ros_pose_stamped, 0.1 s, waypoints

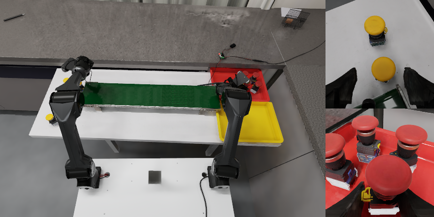R 486 -518 30, 38 -80 -46, -90 -44 3, 39. L 485 424 110, 24 54 -80, 90 -44 -3, 55. Camera -153 -37 896, 50 0 -87, -1 -100 0
right_pose: {position: {x: 0.4863, y: -0.5176, z: 0.0297}, orientation: {x: 0.728, y: -0.446, z: 0.436, w: 0.285}}
right_gripper: {position: 0.0392}
left_pose: {position: {x: 0.4854, y: 0.4238, z: 0.1103}, orientation: {x: -0.809, y: -0.497, z: -0.258, w: 0.177}}
left_gripper: {position: 0.0552}

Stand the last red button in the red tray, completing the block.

right_pose: {position: {x: 0.4856, y: -0.5176, z: 0.0297}, orientation: {x: 0.729, y: -0.446, z: 0.435, w: 0.283}}
right_gripper: {position: 0.0120}
left_pose: {position: {x: 0.4880, y: 0.4315, z: 0.0943}, orientation: {x: -0.805, y: -0.501, z: -0.260, w: 0.181}}
left_gripper: {position: 0.0557}
